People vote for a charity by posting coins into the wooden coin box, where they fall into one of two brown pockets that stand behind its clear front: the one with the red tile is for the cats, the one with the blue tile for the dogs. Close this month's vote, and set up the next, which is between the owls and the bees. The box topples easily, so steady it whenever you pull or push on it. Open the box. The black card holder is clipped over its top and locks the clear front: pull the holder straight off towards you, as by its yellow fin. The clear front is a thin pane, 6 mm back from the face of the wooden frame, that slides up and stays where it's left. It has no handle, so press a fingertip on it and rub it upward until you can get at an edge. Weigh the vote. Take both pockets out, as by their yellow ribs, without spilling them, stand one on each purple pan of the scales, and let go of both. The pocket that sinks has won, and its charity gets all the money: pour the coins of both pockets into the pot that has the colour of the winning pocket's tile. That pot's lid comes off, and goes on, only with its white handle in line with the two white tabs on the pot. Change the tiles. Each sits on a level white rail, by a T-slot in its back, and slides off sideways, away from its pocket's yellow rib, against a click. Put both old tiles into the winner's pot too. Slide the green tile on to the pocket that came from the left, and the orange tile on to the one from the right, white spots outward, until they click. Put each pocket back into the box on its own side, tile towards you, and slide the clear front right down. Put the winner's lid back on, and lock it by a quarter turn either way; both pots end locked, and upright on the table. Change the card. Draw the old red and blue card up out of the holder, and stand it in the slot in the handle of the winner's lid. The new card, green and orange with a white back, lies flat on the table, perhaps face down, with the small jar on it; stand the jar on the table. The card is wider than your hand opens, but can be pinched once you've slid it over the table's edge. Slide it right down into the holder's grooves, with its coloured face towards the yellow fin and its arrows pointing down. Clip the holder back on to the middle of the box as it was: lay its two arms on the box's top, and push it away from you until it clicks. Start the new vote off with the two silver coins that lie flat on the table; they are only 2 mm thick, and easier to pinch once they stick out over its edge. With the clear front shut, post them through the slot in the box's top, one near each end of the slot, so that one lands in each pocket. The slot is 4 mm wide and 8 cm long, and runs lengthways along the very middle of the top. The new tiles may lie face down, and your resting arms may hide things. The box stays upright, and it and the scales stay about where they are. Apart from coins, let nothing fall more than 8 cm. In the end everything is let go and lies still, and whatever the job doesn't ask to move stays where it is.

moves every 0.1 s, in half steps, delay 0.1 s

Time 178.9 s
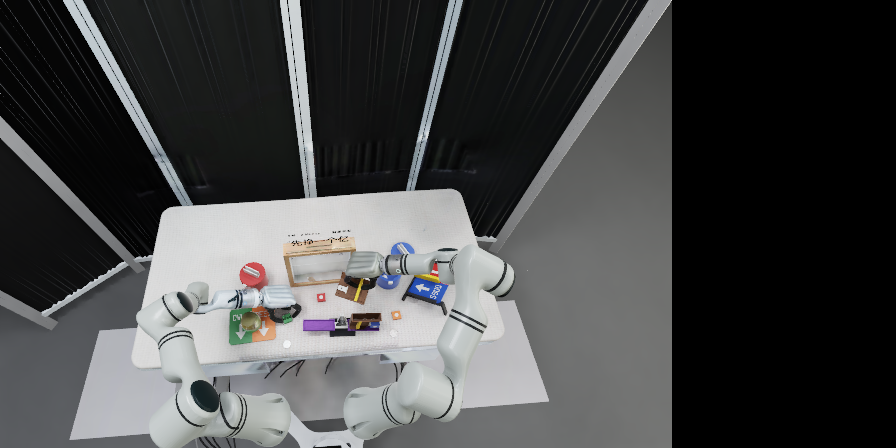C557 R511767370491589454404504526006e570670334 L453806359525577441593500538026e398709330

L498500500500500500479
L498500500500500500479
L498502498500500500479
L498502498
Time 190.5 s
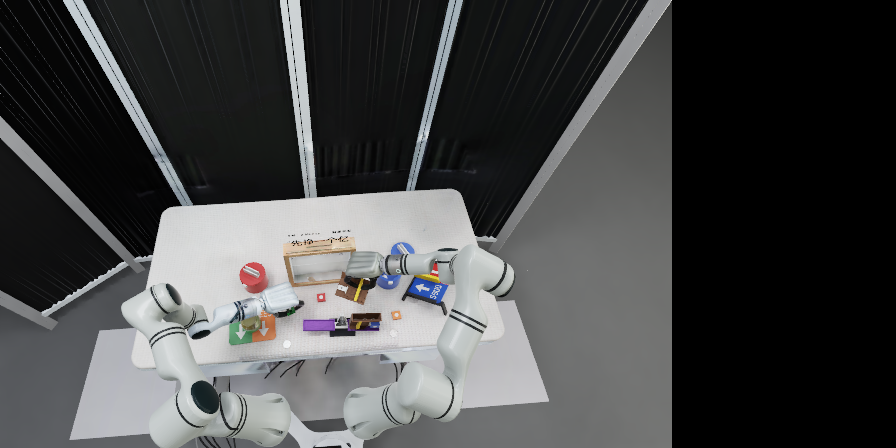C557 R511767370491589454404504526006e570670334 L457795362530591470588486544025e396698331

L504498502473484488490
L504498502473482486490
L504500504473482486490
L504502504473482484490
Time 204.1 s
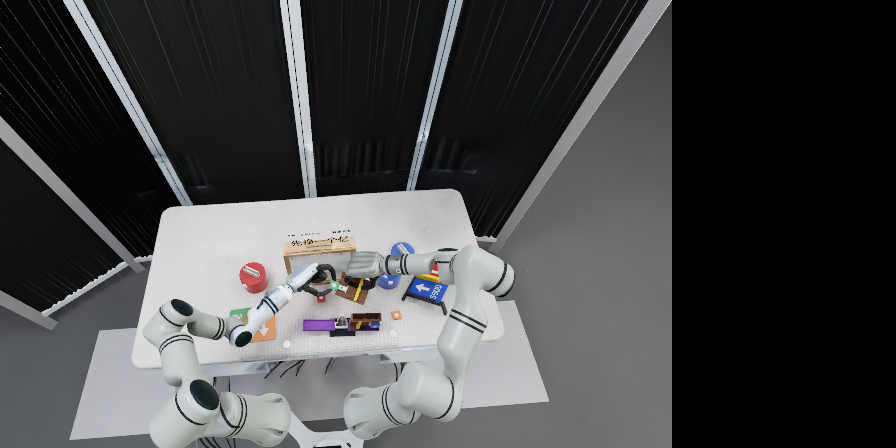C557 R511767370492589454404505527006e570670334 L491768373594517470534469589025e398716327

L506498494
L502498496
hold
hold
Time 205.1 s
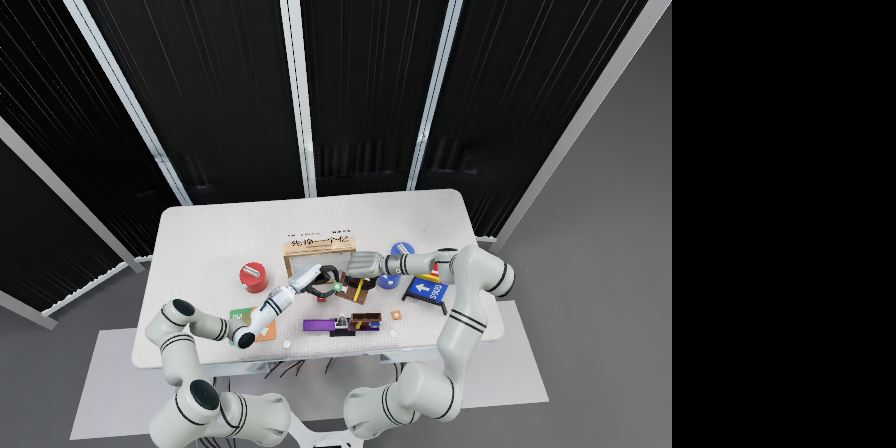C557 R511767369491589454404504526006e570670334 L494768371594517470534469589025e399716328

L517498493
L512498495
L512498495
L515498493
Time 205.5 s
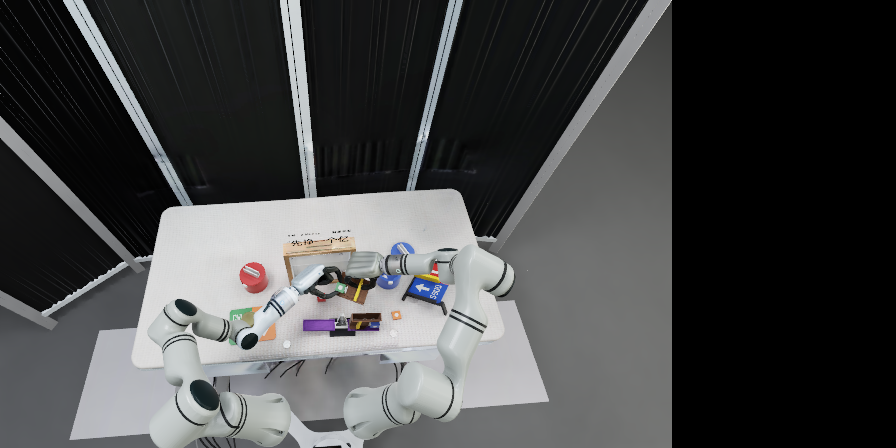C557 R511767369491589454404504526006e570670334 L496768371594517470534469589025e400717328

L510498495
L506498496
L502496496
L500492496
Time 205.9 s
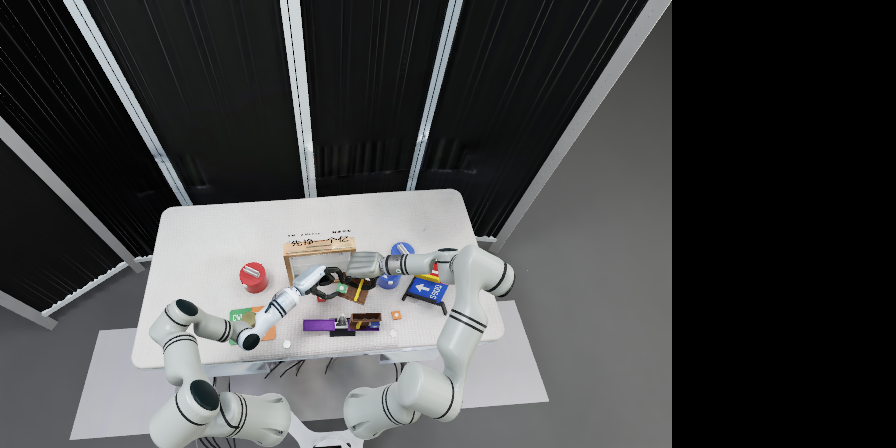C557 R511767369492589454404505526006e570670334 L497768371594518470534469589025e400717328

L500492496
L502496496
L502496496
L502496496
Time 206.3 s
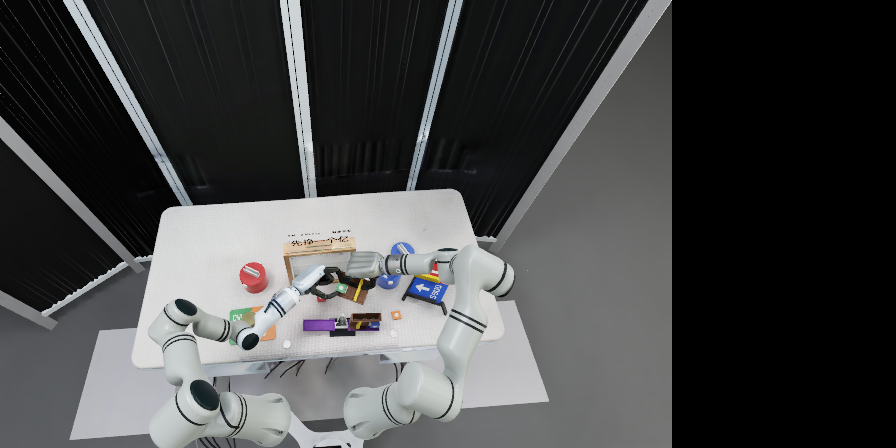C557 R511767369491589454404504526006e570670334 L496768370594517470534469589025e400717328

L502496496
L502496496
L502496496
L502496498
L502498498
L504498498
L504498498502502498520
L502498498502502498520
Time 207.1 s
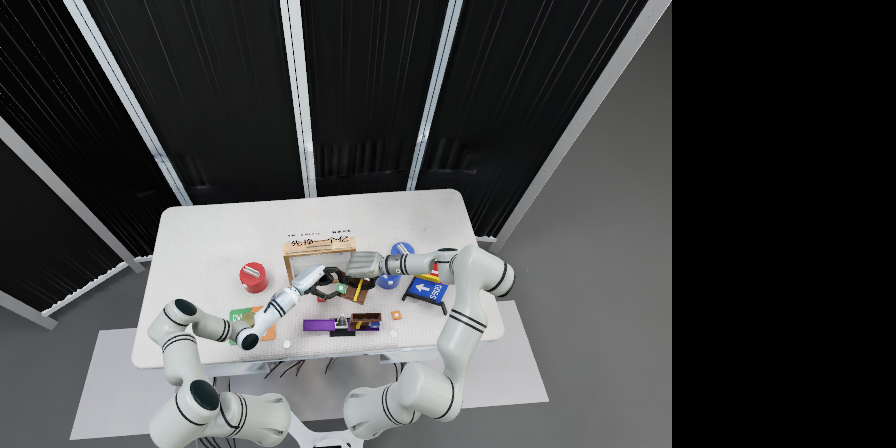C557 R511767369491589454404504526006e570670334 L496768370594517470534469589025e400717328

L502498498500502500516
L498502504498498502505
L498504506
L498504506
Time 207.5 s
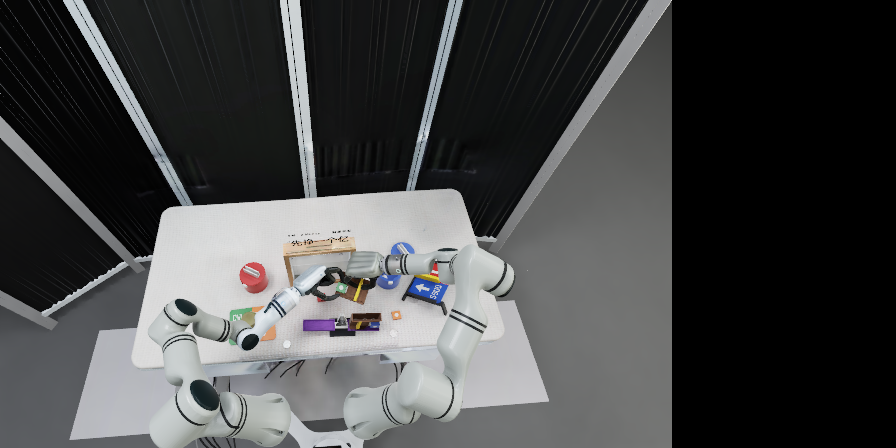C557 R511767370492589454404504527006e570670334 L497767369593516468535469588034e400716328

L496504506
L481496509
L467488509
L459484513
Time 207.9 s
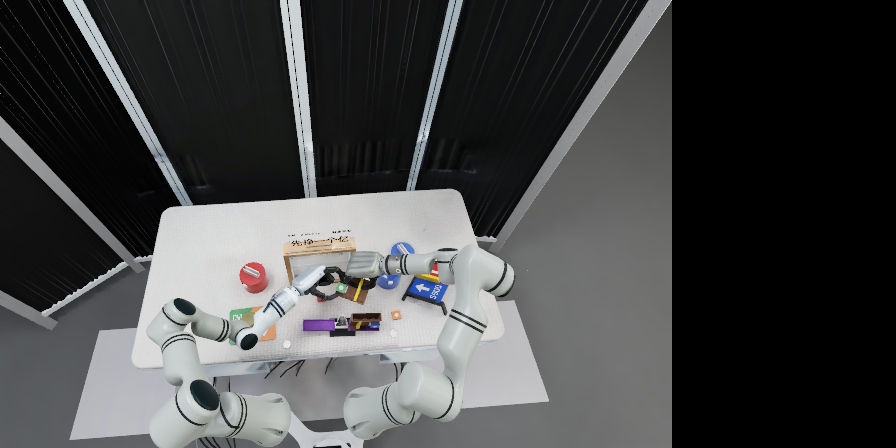C557 R511767370491589454404504527006e570670334 L495765370594516468535469588034e398715328

L459484511
L473492508
L485502507
L494504504
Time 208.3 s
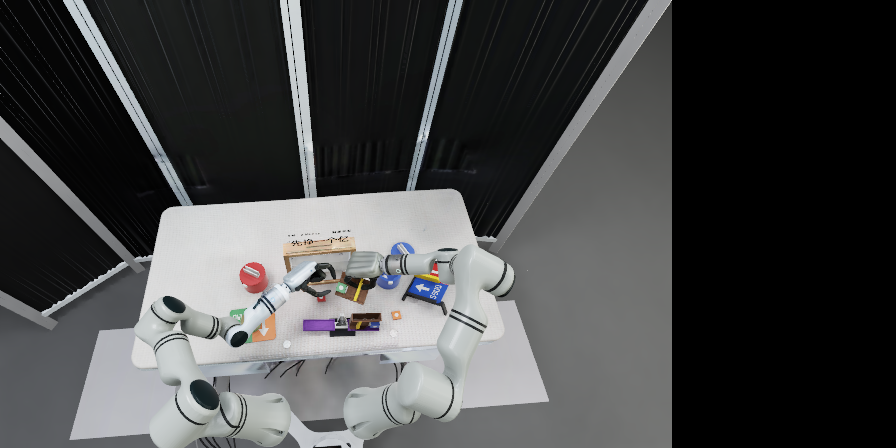C557 R511767370491589454404504527006e570670334 L490762370594516469535469588034e395711327

L494504506
L496504506
L496506506
L496506506
L496504506
L496504506
L496504506
L496506506
L496506506
L496504506
L496504504
L496504504
L496504504
L496504504
L496504504
L498504504
L498502504
hold
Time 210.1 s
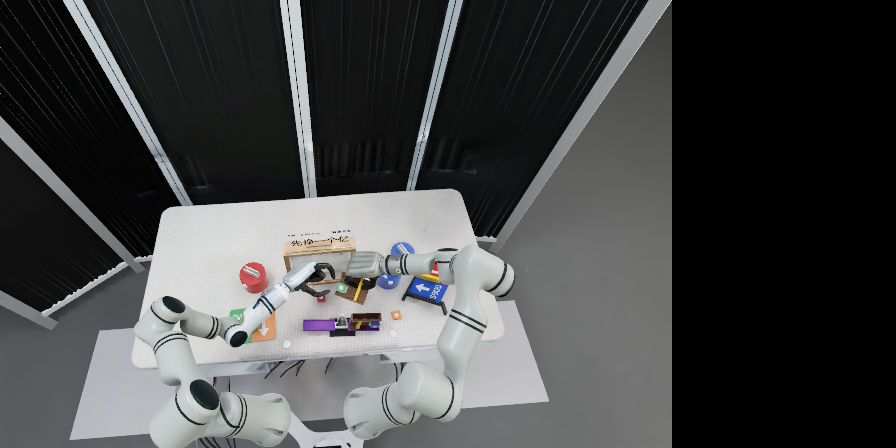C557 R511767370491589454404504527006e570670334 L490763371594517469535469588034e394711327

hold
hold
R485508507514494499499 L477500492513504509481
R473518512528490496499 L455500484525510518481
R463522507530490496499 L443498482529510520493
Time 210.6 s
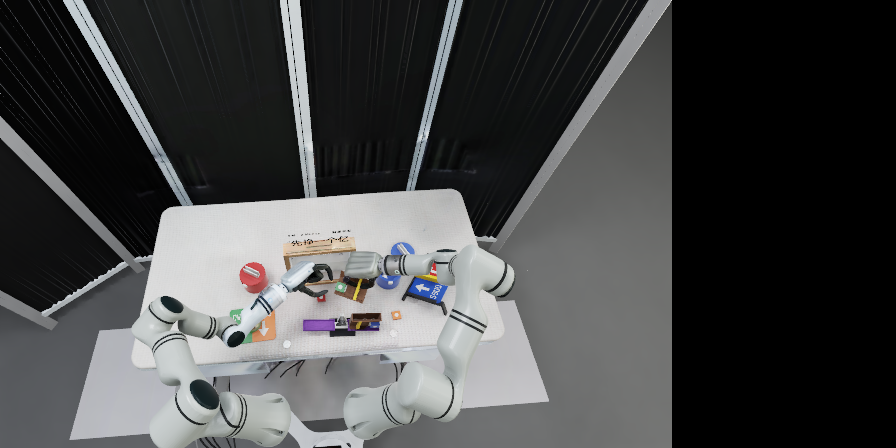C557 R509769371495594465402503522006e571672334 L485763369591525468540464584019e392709326

R465522509530490498499 L443496480530510520500
R465522509530490498499 L445496480529510520500
R465524507528492496499 L445496480528510522500
R465524507528492498499 L447498482528510522500
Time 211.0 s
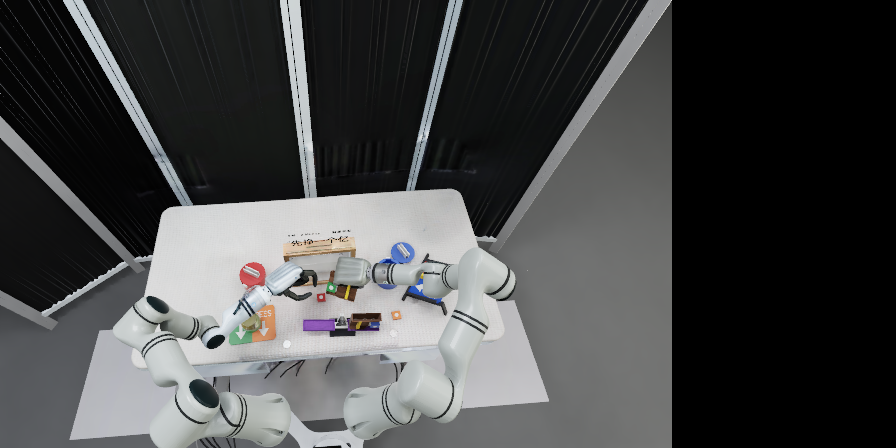C557 R501773374500599490401502514006e574678335 L474763365583546469552454572019e387703324

R465522507528490498499 L447498484529512520500
R465524505528490498499 L449500488529512520500
R463524507530490498499 L448502492530510522500
R465524505528492498499 L452502492528510522500
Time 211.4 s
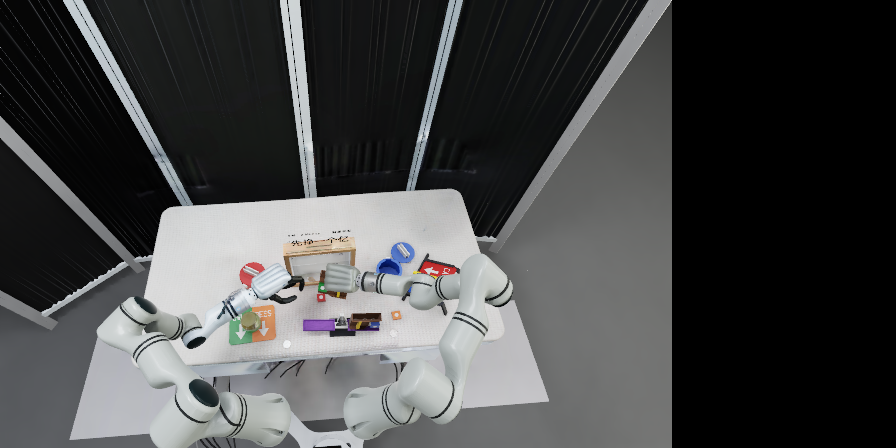C557 R495778377503599516400502505006e576689336 L463763363572564475565450557019e383697321

R465524505528492498499 L452502494529510520500
R465524505528490498499 L454502496529510520500
R465526507528490498499 L454504496529510520500
R465524509530490496499 L456502499528512522500
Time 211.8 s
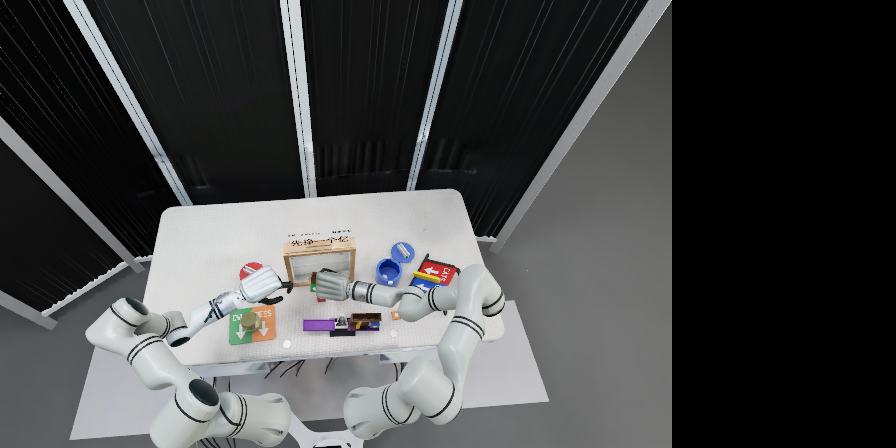C557 R488782379503592539400505497006e577703336 L454763362560579485576450542019e381694319

R463522509530490498499 L456504499528512522500
R463522509530490498499 L456502499529510520500
R465522507532488497499 L456504499529510520500
R465524507530488496499 L456504499529510520500
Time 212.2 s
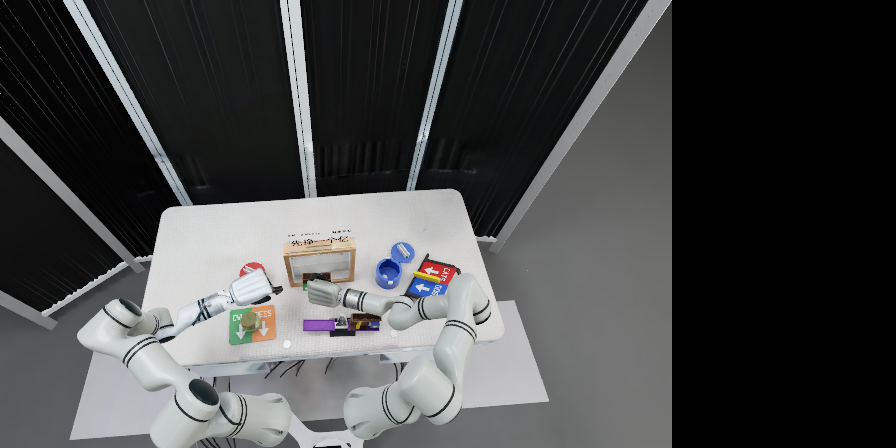C557 R481787381502580560401509491006e573714336 L445764362546589499586456525019e379691317

R465524509532488499499 L456504497529510520500
R476514502518492499499 L456504497528510522500
R488504495 L456504499526512522500
R496496500 L456504499527512520500
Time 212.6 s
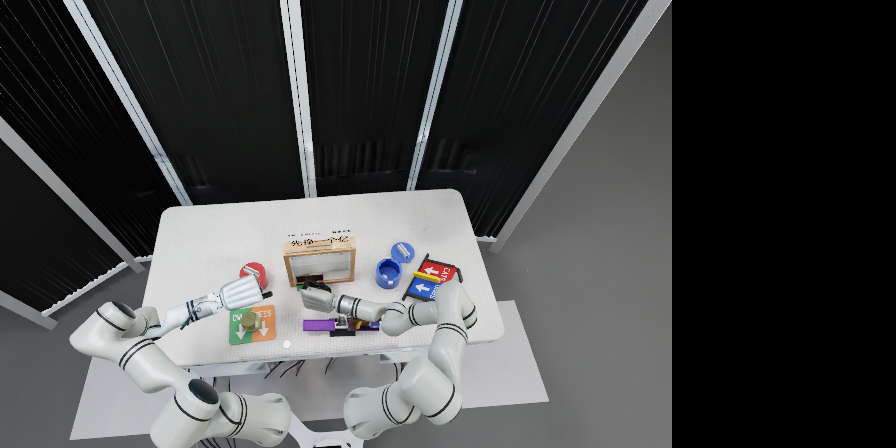C557 R476790382499571571402512487006e569721336 L436765362532594515594467510019e377689315

L456504499529510520500
L456506497529510520500
L456504497526510522500
L474504496515506513500
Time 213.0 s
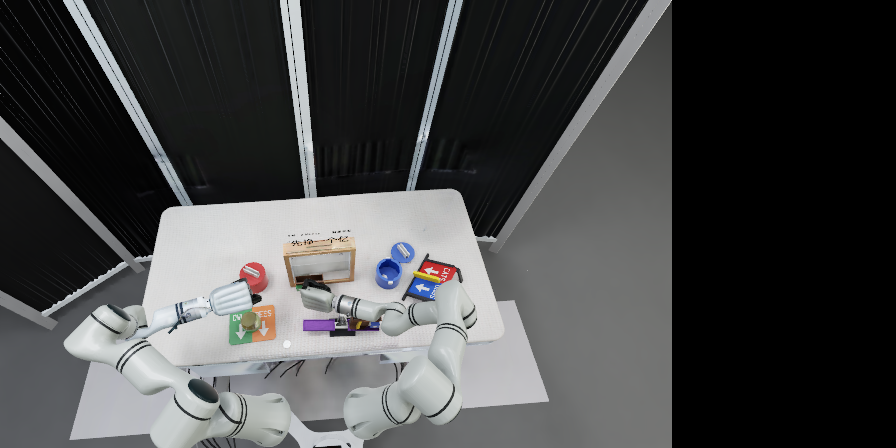C557 R476790382499571571402512487006e569721336 L427766362519592534598481497019e376689313

L476502496513506511500
L474502498517508511500
L474504498515506511500
L486502497510504507500
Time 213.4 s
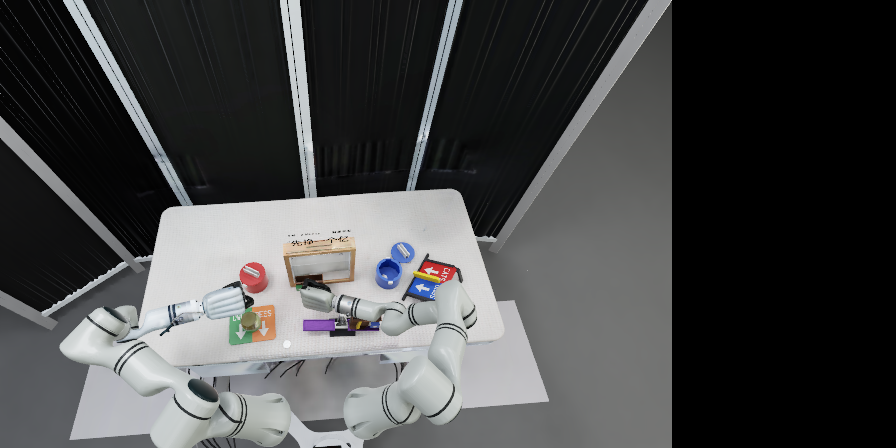C557 R476790382499571571402512487006e569721336 L422766362513589543599490492019e375688312

L488502497508504507500
L486502499510504507500
L484502497510502507500
L486502497508504507500
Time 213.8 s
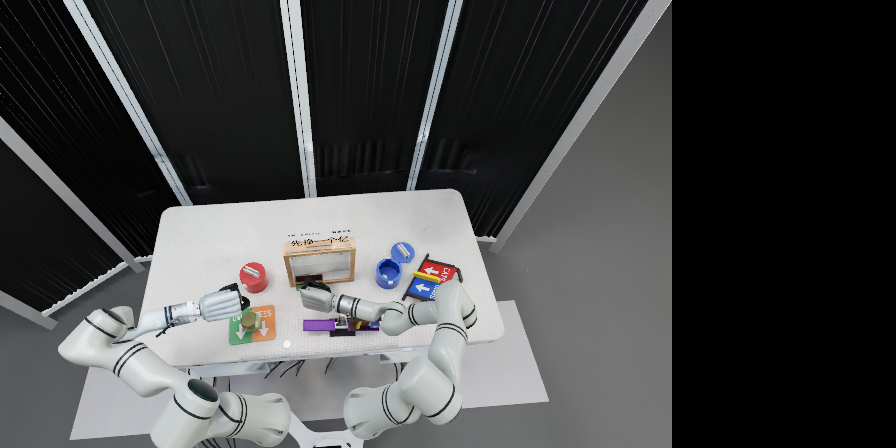C557 R476790382499571571402512487007e569721336 L419767362510587549599495489019e375688311

L486502497508504507500
L488502499510504507500
L494502498504502504500
hold
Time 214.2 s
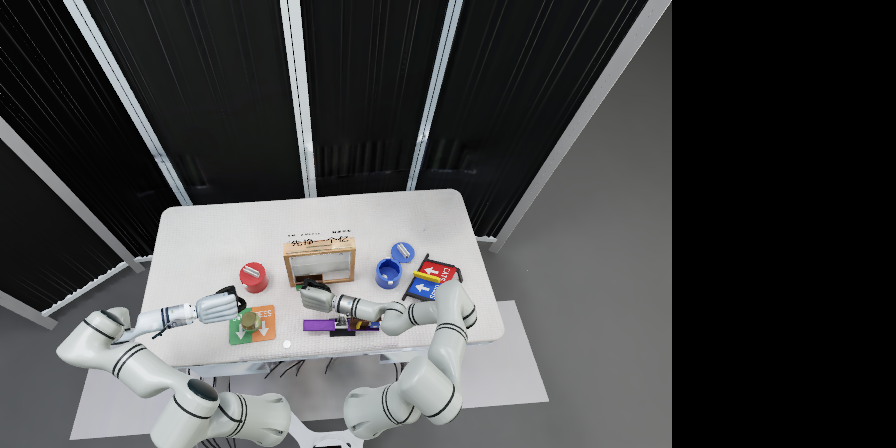C557 R476790382499571571402512487007e568721336 L417767362507585553599500487019e374689310

hold
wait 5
R499510512504500500499
R500522522508500501499
R496518528506498500499
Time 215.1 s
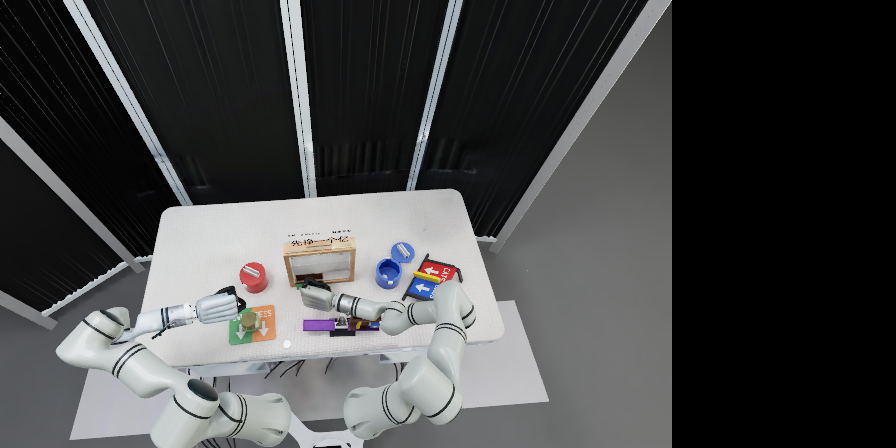C557 R477792385499569573402512488007e567722336 L417767362507585552599500487019e374688310

R492508527
R494498520
R493502513
R493504515
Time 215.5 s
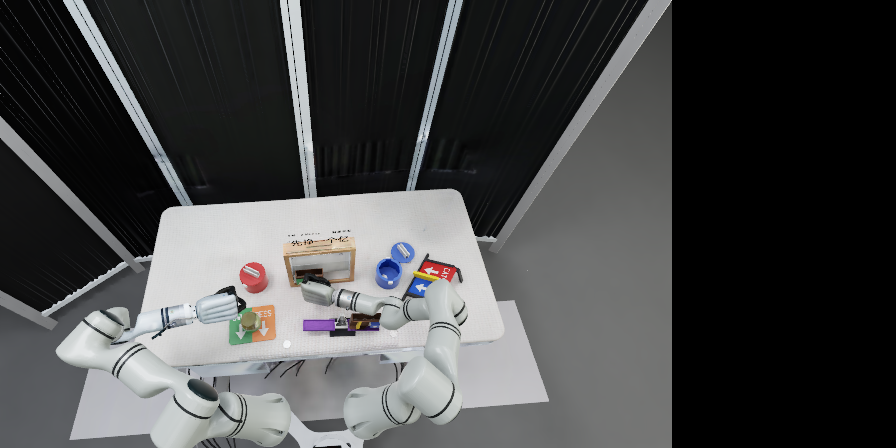C557 R476793390499568573402512487007e563723338 L417767362507585552599500487019e374688310

R493502513
R491502507
R491502507
R491502507
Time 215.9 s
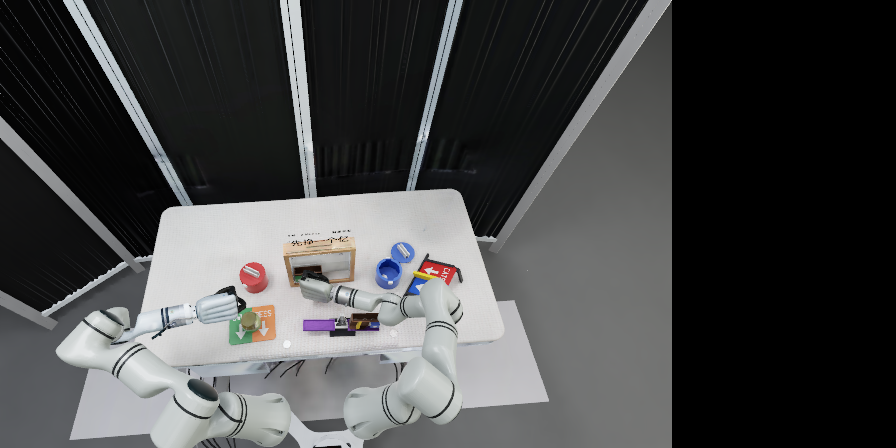C557 R474793393499568573402512487007e560723339 L417767362507585552599500487019e374688310

R495504508
R495506508
R500506506
R502504502
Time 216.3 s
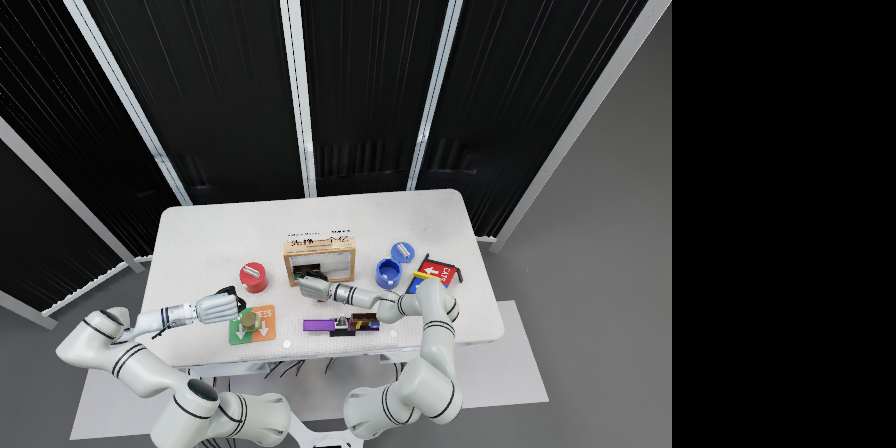C557 R473793394498568573402512487007e558723339 L417767362507585552599500487019e374688310

R502504500
hold
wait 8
R502502498500500500514
R502502496500500500513
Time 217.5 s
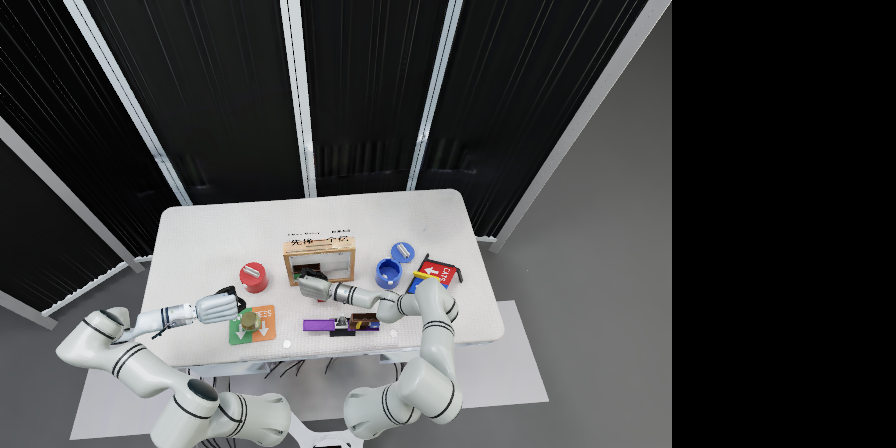C557 R473793394498568574402512486007e558723339 L417767362507585552599500487019e374688310

R502502494500500500516
R501498490500500500513
R502492472500500500507
R503486458
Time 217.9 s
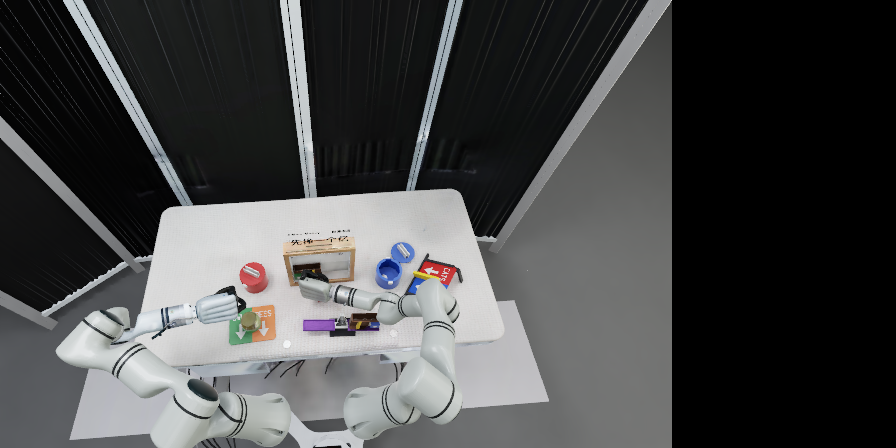C557 R474793391498567574402513486018e561724338 L417767362507585552599500487019e374688310

R510484445498502504496
R517484437
R516488447
R518488447498504504500
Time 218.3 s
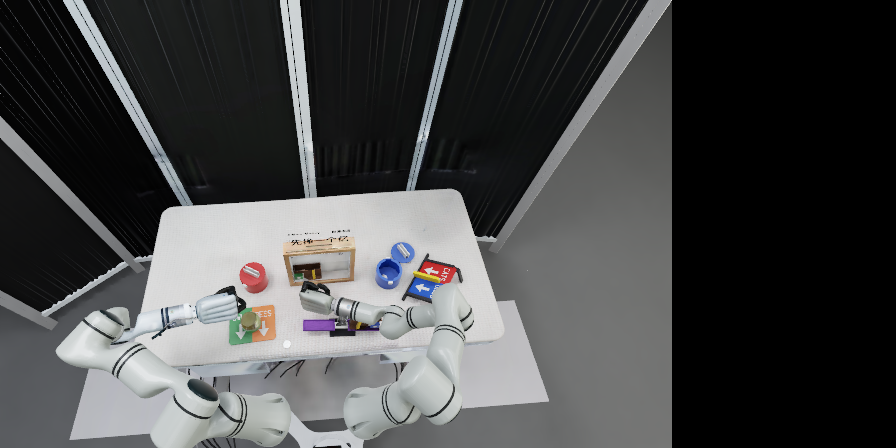C557 R476791379498568574402512486018e569725333 L417767362507585552599500487019e374688310

R519486439500504506500
R519488435500502506500
R521488435
R521486435500502504500
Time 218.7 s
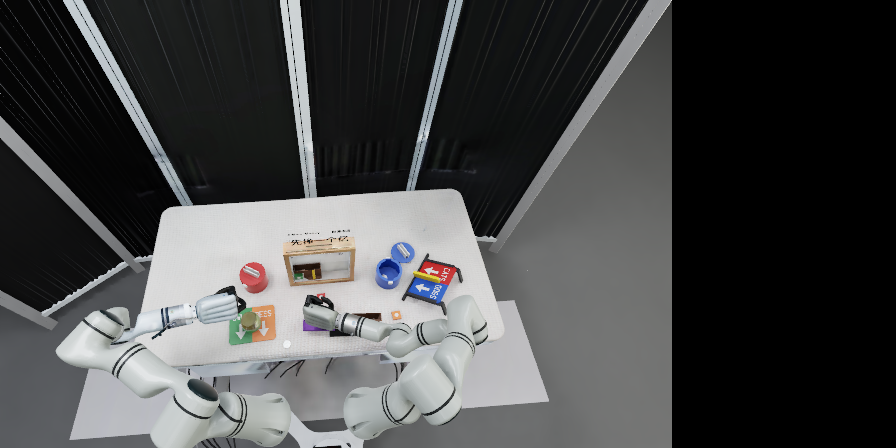C557 R479788366496566575401509487018e577728326 L417767362507585552599500487019e374688310

R521488435498504506500
R521486435500504506500
R519484433500502506500
R519484437
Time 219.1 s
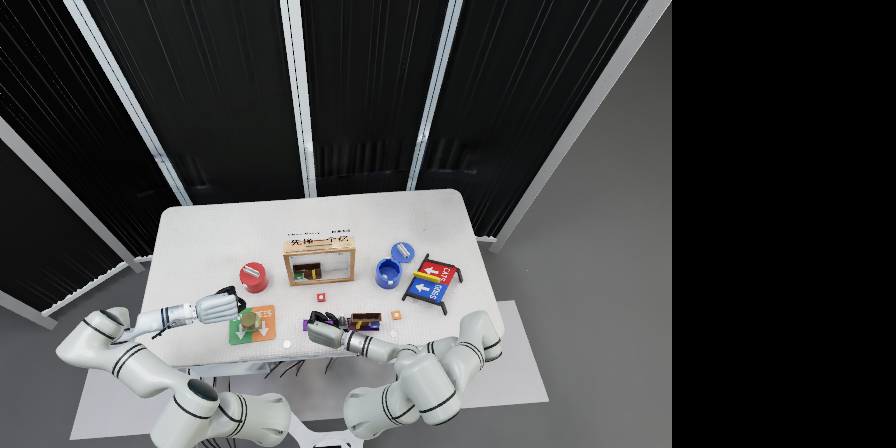C557 R483786352495567574401506488018e584730317 L417767362507585552599500487019e374688310

R527488440502504506500
R533492438501504508500
R524496456502502506500
R534504477503504510500
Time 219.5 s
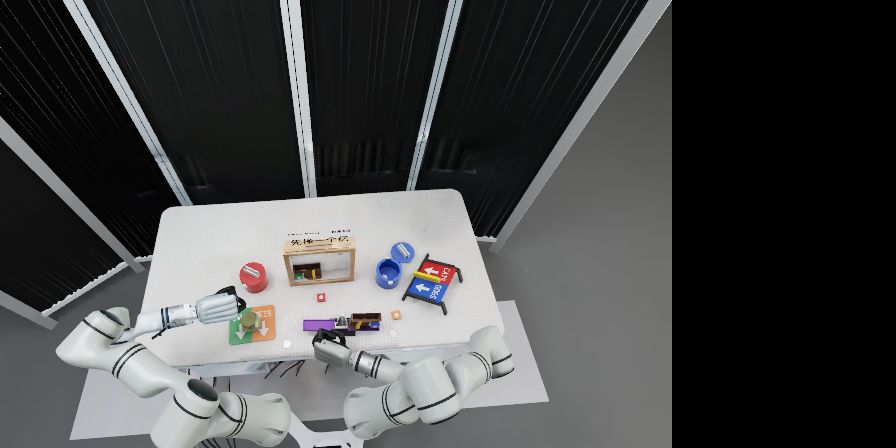C557 R488784340494566575401503489018e588731310 L417767362507585552599500487019e374688310

R552514482503506514500
R559522495505504514500
R555524512505504514500
R549522518505504512500
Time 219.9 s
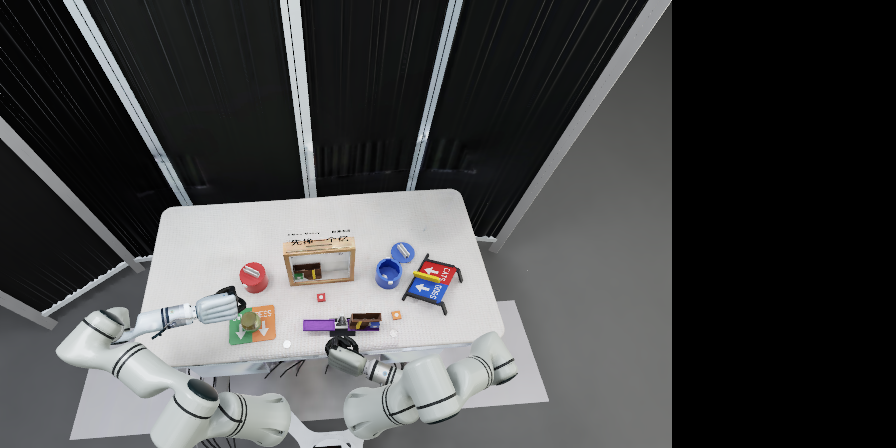C557 R500790340490564576400494493018e588733307 L417767362507585552599500487019e374688310

R537516513505504512500
R527512512505504510500
R521510510503502508500
R517508507502502506500
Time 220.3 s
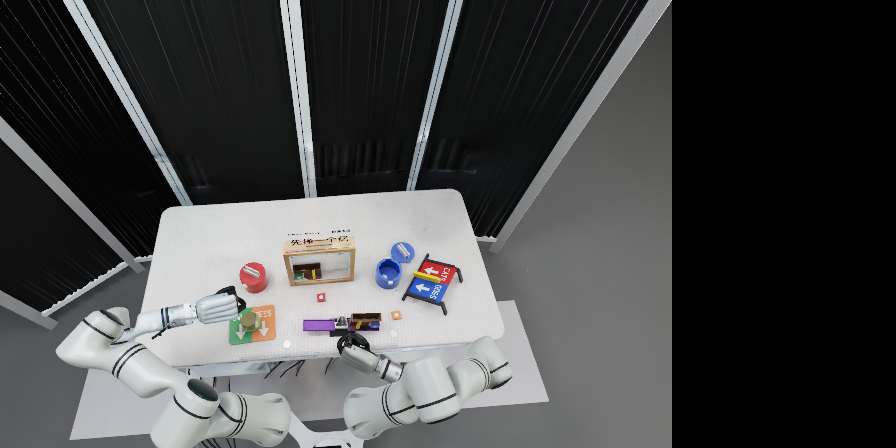C557 R507794342488562577401487495018e586736305 L417767362507585552599500487019e374688310

R515504507502502506500
R512502505
R510502505502502504500
R510504505
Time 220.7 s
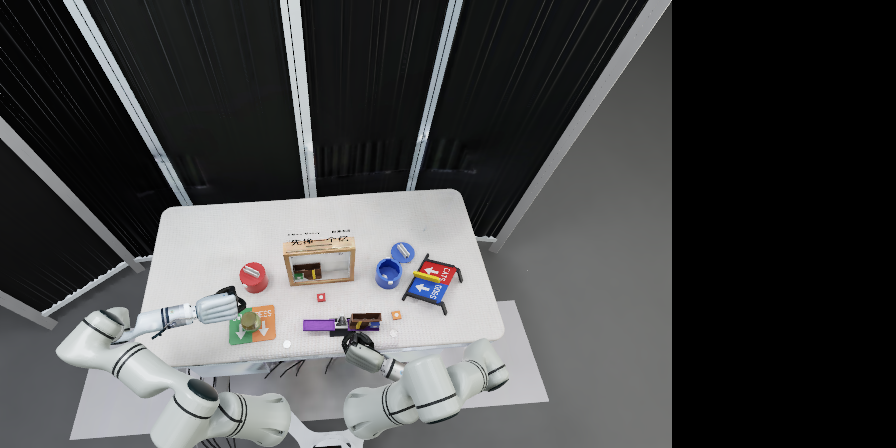C557 R510796344487561578401485496018e585738305 L417767362507585552599500487019e374688310

R510504505502500504500
R510502503
hold
hold
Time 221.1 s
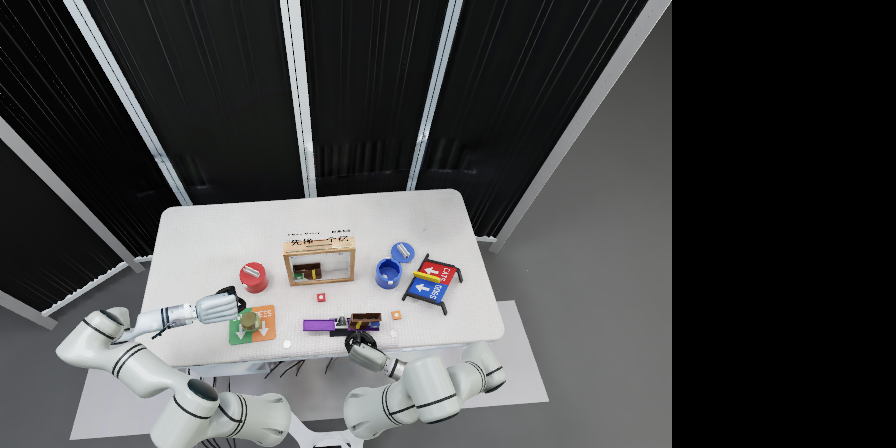C557 R511797344486561578401484495018e584739304 L417767362507585552599500487019e374688310

hold
hold
hold
hold
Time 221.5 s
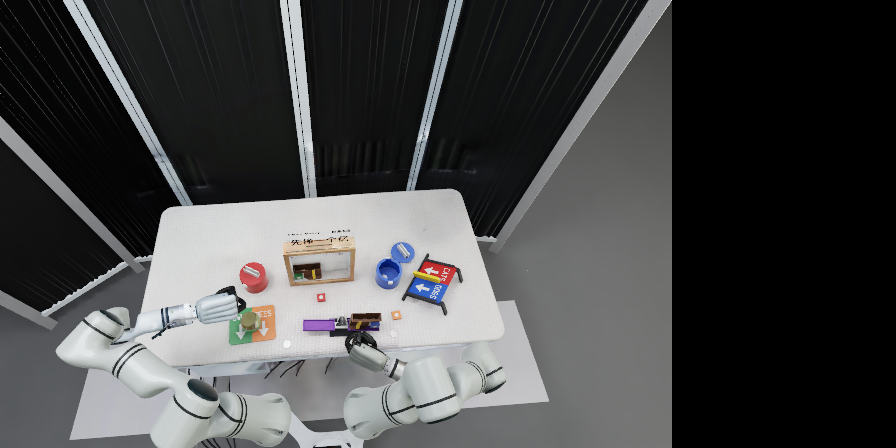C557 R511797344486560578401483495018e584739304 L417767362507585552599500487019e374688310

hold
R499502512500502502500
R498502522
R500502526
R500500520
R499500516
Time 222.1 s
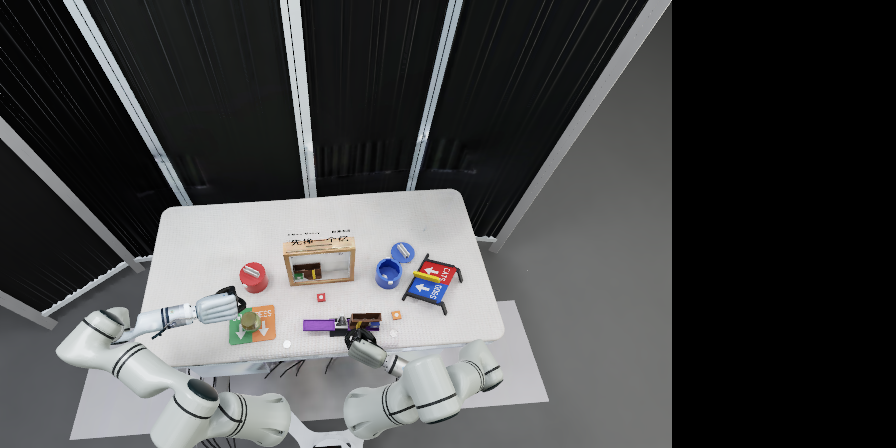C557 R511797348486561578402482496018e583740305 L417767362507585552599500487019e374688310

R499502516
R499502518
R499500514
R500500506
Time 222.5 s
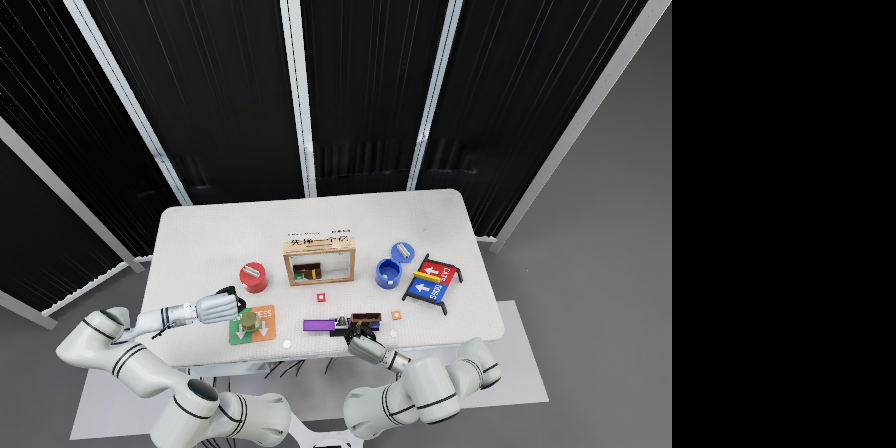C557 R511798351486561578402482496018e582740306 L417767362507585552599500487019e374688310

hold
R500502506500500500484
R501502508500500500484
R501500508
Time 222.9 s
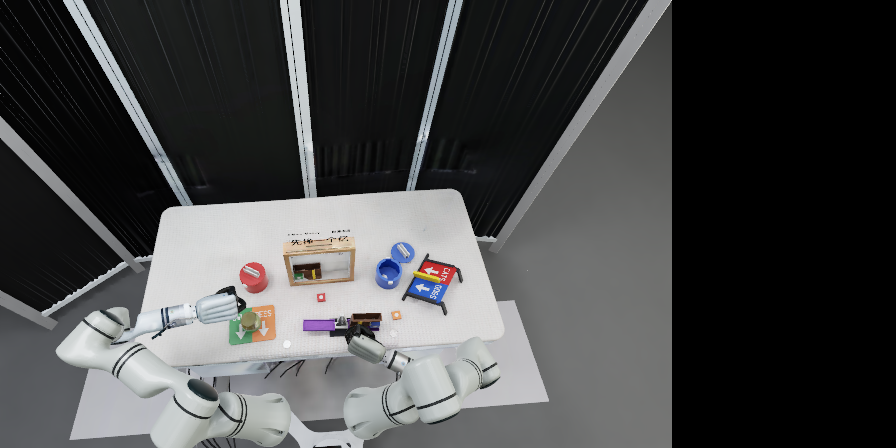C557 R511798351486561578402482496007e582740307 L417767362507585552599500487019e374688310

R500500504
hold
hold
hold
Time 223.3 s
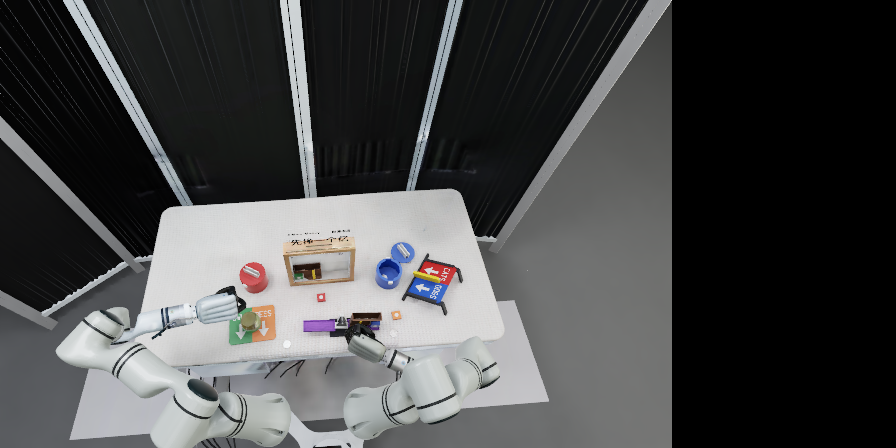C557 R511798351486561578402482496007e583739307 L417767362507585552599500487019e374688310

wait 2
R502480504
R502462502
R505450518
R504448530500498498499
R527458542503498488499
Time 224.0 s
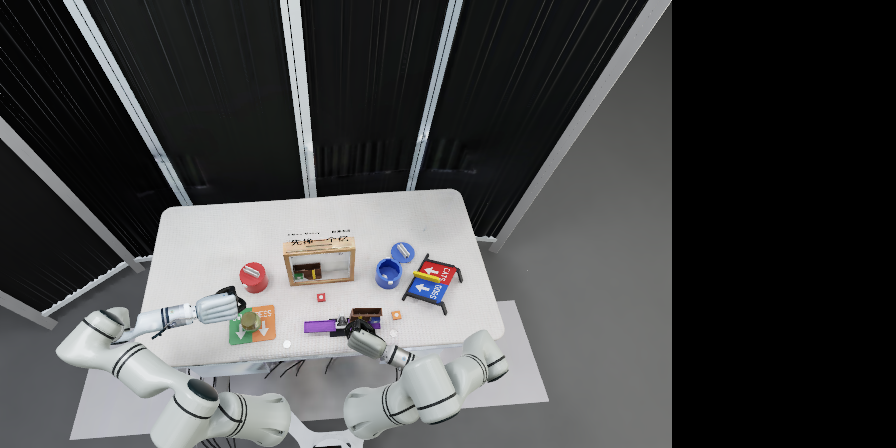C557 R511789355486561578402482496007e587732311 L417767362507585552599500487019e374688310

R549474542504496480499
R553484540504496480499
R551484536504496480499
R555484536504496478499
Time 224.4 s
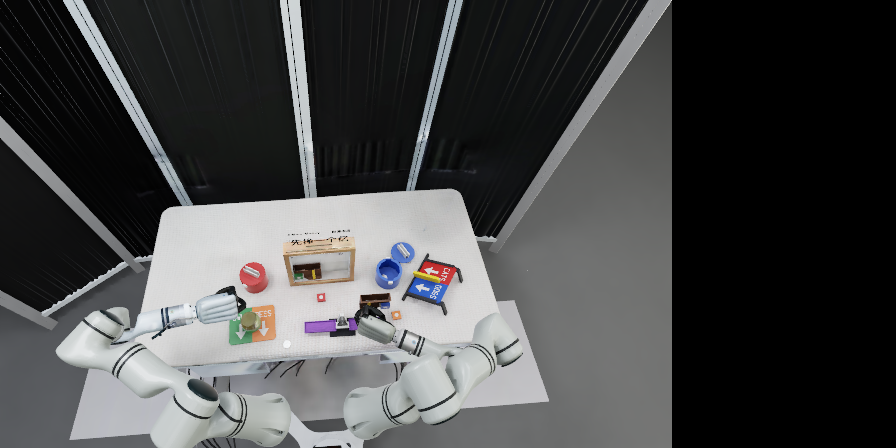C557 R521785363492560579400496493007e591720316 L417767362507585552599500487019e374688310

R559484539504496478499
R559486539504494478499
R559486541504494476499
R559484541504496476499
